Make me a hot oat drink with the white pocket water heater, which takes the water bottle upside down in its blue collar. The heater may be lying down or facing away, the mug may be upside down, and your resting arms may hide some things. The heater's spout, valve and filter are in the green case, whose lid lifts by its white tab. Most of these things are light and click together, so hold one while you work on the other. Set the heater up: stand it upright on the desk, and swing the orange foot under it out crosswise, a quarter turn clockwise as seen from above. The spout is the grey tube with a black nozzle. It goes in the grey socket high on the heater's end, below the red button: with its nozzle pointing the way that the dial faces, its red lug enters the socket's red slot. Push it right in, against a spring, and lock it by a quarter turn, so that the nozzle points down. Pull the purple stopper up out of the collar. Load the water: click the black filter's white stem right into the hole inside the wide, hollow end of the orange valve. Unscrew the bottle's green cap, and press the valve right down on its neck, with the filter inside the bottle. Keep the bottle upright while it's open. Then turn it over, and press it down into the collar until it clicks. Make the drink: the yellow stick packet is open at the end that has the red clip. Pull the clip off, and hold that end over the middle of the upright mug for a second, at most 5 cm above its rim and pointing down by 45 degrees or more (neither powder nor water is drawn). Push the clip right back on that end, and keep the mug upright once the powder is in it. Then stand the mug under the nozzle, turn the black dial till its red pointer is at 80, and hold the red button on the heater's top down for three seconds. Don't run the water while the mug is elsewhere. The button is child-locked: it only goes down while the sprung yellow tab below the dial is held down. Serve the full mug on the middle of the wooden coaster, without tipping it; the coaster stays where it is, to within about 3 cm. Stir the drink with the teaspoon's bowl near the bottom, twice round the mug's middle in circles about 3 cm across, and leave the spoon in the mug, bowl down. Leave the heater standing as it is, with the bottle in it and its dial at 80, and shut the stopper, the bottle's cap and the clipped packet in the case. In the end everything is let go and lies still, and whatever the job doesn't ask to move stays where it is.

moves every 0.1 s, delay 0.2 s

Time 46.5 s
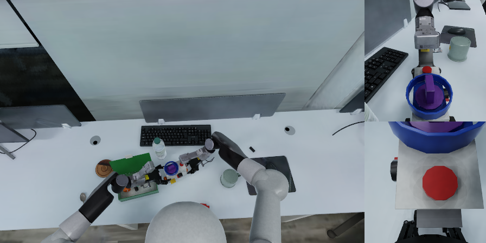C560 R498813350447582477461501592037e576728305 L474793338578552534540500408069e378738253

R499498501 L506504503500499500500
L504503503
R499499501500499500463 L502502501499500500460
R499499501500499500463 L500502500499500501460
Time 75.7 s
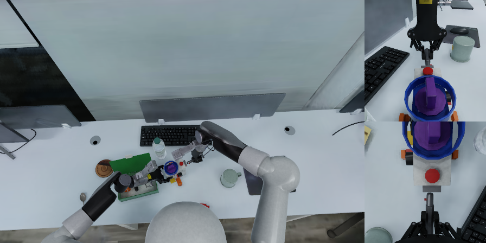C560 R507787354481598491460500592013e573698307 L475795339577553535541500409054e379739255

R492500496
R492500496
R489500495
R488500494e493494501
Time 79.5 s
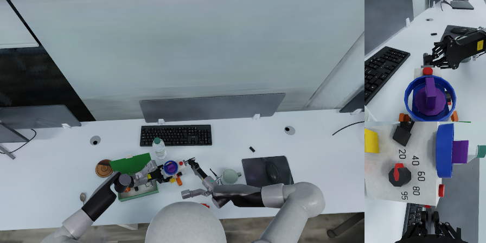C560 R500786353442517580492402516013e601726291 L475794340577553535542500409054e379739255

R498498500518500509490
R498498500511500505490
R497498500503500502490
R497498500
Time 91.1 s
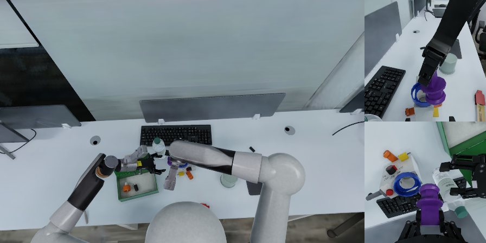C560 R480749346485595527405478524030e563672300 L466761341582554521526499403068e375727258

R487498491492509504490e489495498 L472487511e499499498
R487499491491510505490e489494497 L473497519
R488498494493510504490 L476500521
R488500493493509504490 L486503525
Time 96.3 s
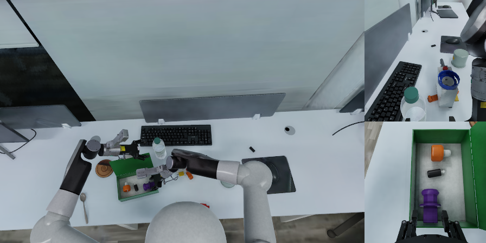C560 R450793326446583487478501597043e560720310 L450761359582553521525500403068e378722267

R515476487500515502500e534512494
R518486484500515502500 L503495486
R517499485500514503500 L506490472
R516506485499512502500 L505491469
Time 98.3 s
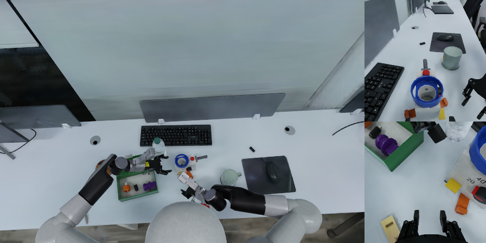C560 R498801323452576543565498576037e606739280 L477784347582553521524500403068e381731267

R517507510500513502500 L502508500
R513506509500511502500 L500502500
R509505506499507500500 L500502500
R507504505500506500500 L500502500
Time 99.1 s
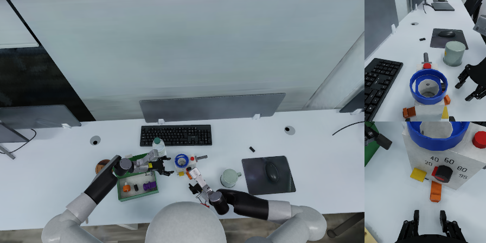C560 R507804329462575554581500558037e608741275 L478788347582553520524500403068e383733269

R504502506500505500500
R504502504500505500500
R501500502e499506497
hold
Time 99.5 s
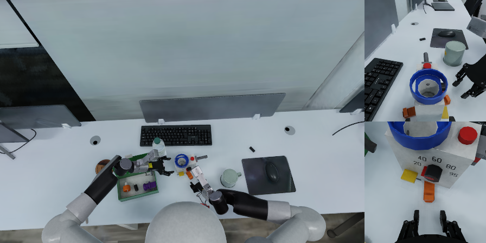C560 R509805331465575557585500552037e608742275 L479788347582553520524500403068e383733269

hold
hold
hold
hold
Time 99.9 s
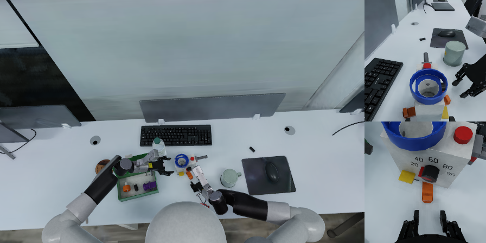C560 R509805331466575557586500551037e607743275 L479788347582553520524500403068e383734269

R494508506 L507504502
R490515511 L513508503
R491513508 L512507501
R493511506 L510507501
R494510507 L510507502
R494510506 L511507501
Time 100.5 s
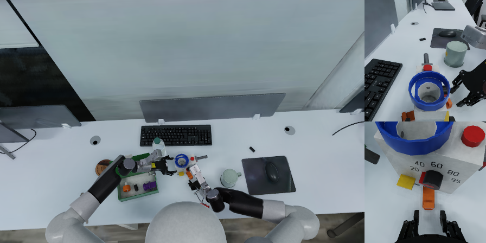C560 R505810335466574557586500551037e604746277 L483791348582553521524500403068e385736271

R496507504 L506505500
R498503501 L505505500
L506505501
L507504501
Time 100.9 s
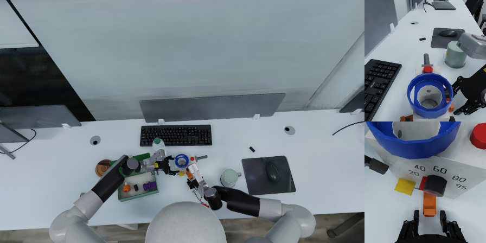C560 R504812337466574557586500551037e602747278 L486793349582553521524500403068e387737273

L506504501
L506505501
L506504500
R500500500500501500463 L503502499500501500460
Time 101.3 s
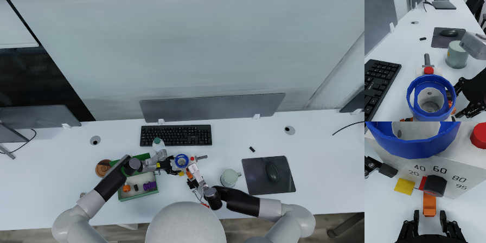C560 R504812337466574557586500551037e602747278 L488794350582553520524500403068e389738274

R500500500500501500463 L501501499500501500460
R499500500500500500475 L500500500500500500460
R499500500500500500481 L500500500500500500460
R499500500500500500481 L500500500500500500460
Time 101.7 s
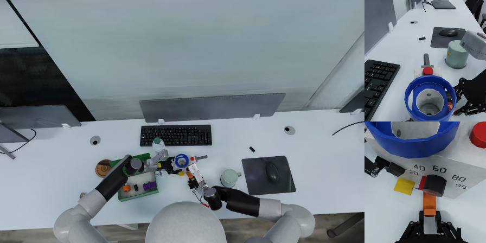C560 R504812337466575558586500551020e602747278 L489795349582553520524500403054e389739275

R499500500500500500481 L500500500500500500460
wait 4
R496500498500506501490
R492500496500513501490
R491500495500515500490
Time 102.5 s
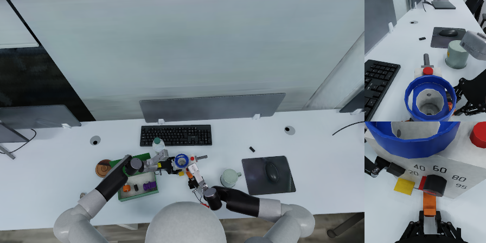C560 R503812336470574560589500545020e599750278 L489795349582553520524500403054e389739275

R491500496500513500490
R493500498500510500490
R493500498499509501490
R493500498499510501490
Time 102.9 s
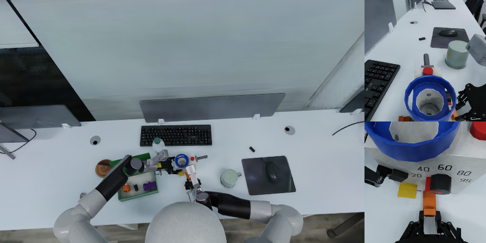C560 R501812335480574564595500530020e592756279 L489795349582553520524500403054e389739275

R492500498500511500490
R495500499500506500490e486513495
R496500499e495507495
R497500499
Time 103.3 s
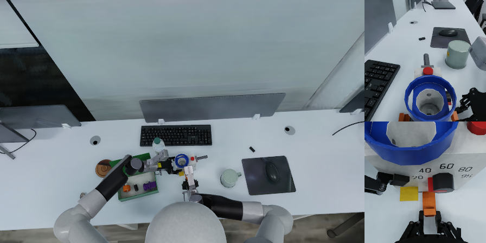C560 R499812335489574566598499518020e586761279 L489795349582553520524500403054e389739275

R497500498
R497500498
R497500499
R497500499
R497500498
R497500498500500501517 L501500500500500500516
R497500499500500501517 L501500500500500500516
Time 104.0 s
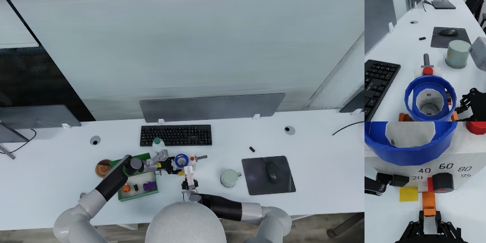C560 R499812335488574566598499518020e585762278 L489795350582553520524500403054e389739275

R498500499500499501515 L501500499500500500514
hold
R502500500
hold
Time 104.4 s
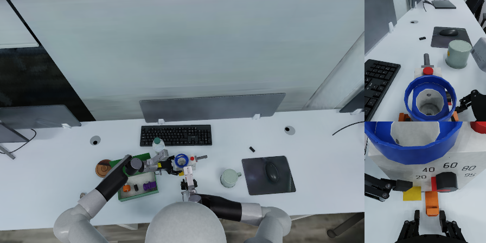C560 R498812334487574566598501519035e585762278 L489795349582553520524500403068e389739275

hold
R503487489501499500534 L485490497
R505475478501498500534 L471480493501501501500
R502476479504495503523e499538428 L467472496506502503500
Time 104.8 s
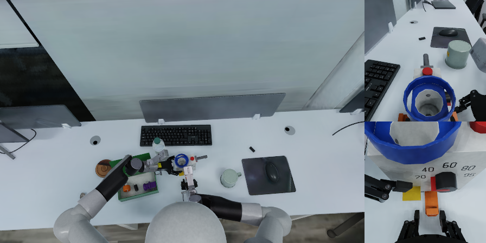C560 R499811333487574566598501519046e586764273 L488794348583553519523499403068e388737273

R501490475503494506506e511518445 L473469496509504505500
R500495481503494504500 L481475497508504505500
R501494489506491504500 L485474499511505506500
R498493491508488506500 L486471498514508509500
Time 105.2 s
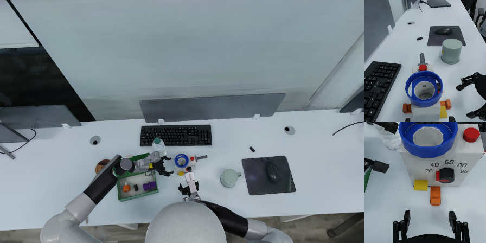C560 R498802326477568570596503528068e589770258 L477784346580556520519509402068e381730268

R500495491509487505500e532480489 L486465498515509510500
R499496491510487505500e529480489 L486464499515508509500
R499496490509488506500 L486465499516508509500
R500496490509487505500 L485466498516508510500
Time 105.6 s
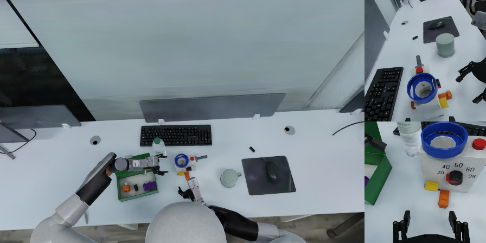C560 R495798323457554572588508546068e600763255 L472773344575562522505529404068e377724265

R501492489510487505500 L486466498515509510500
R502491488510487505500 L486466498515509509500e494491489
R502490487509487505500 L486467499516508509500e494492489
R503489488509488505500 L486470498516508509500
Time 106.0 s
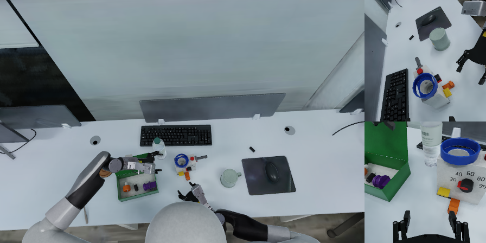C560 R493793318437537568575508565068e610753252 L465759343569567528486550415068e374718260

R503489488509488506500 L487475499515509510500
R503489487510487505500 L487478501515508510500
R502489488510487505500 L489482503515508510500
R501489488510488505500 L489486503515508510500
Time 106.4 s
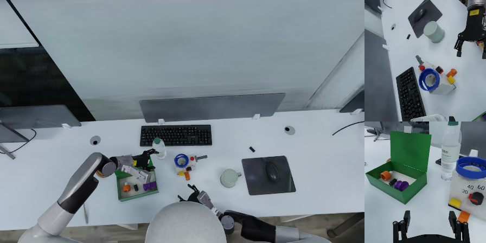C560 R493788313424523560563505578068e615747251 L461751342564569533470562427068e372715257

R502495495506494503500 L490489504515508509500
R503500500 L489491504515508509500
R502501501 L489493504515509510500
L490493505515509510500
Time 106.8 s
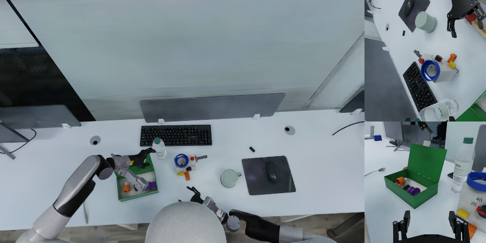C560 R493785310417513554554501584068e617743251 L457748343559570541454570446068e371713254

L490493505515508509500
L490492504515508509500
L490493504514508510500
L491494505514509510500
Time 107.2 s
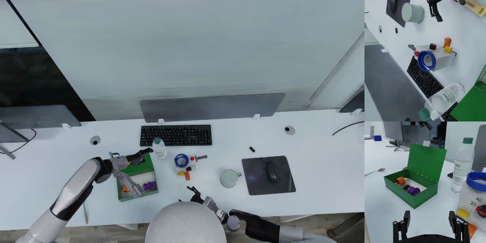C560 R493785310417513554554501584068e617743251 L453745345555568548438572469068e370712251

L492494506512511510500
L492496507510512511500
L495496510507513511500
L498497511504514511500
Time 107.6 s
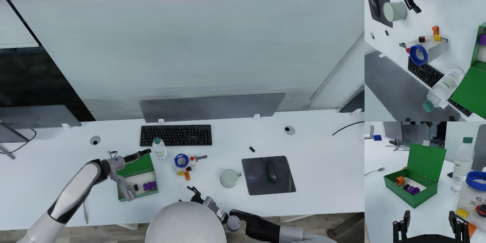C560 R493785310417514554554500584068e617743251 L449744347552568551423563494068e371712252

L500498513502515511500
L501499513500515511500
L501499513499515511500
L501499514499516511500
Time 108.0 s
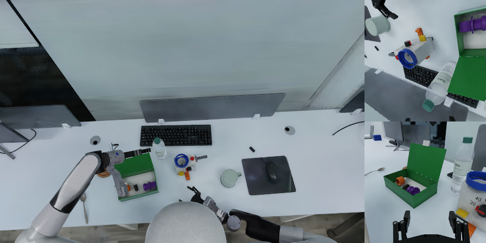C560 R493785310417514554554500584068e617743251 L449745351551575542415552510068e373712260

L501499514499515511500
L502500514499515511500
L503500513500516511500
L503500513500515511500
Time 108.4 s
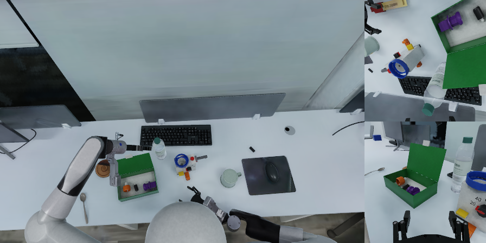C560 R493785310417514554554500584068e617743251 L449746355546584528412539529068e379707272

L498500513500516514500e531413516
L496501515499517516500e541427521
L497502516499518518500e547444525
L501503516499518518500e547463527
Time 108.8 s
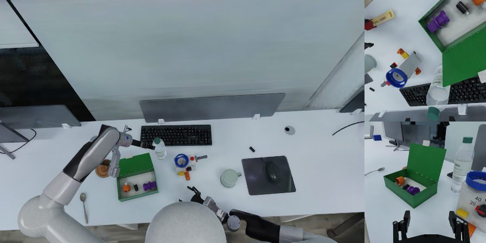C560 R493785310417514554554500584068e617743251 L452749359540590517417528549068e391687281

L506505515499518516500e546477526
L510507513499516513500
L510508513499515512500
L511508513499515512500
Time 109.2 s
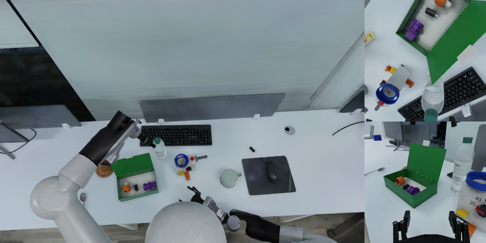C560 R493785310417514554554500584068e617743251 L454751364525596508426514566068e406677289

L506505508499509508500e531493510
L505504507500508507500e527496508
L504503509500509507500
L507504508500509507500
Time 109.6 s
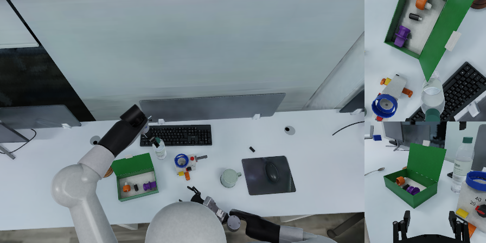C560 R493785310417514554554500584068e617743251 L458754367513599503438506578068e420675295

L503504505500505505500
L503503504500505504500
L503502505500506505500
L505503505499506505500e513510507
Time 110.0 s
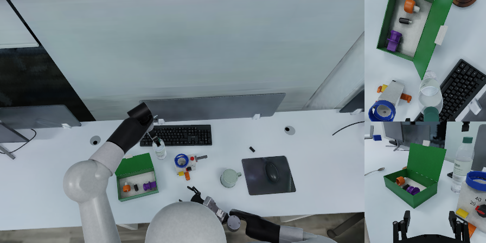C560 R493785310417514554554500584068e617743251 L459755369508600502444503583068e427676297

L505503506499506505500e512512508
L507504505500506503500
L505502503500504502500
L502500502
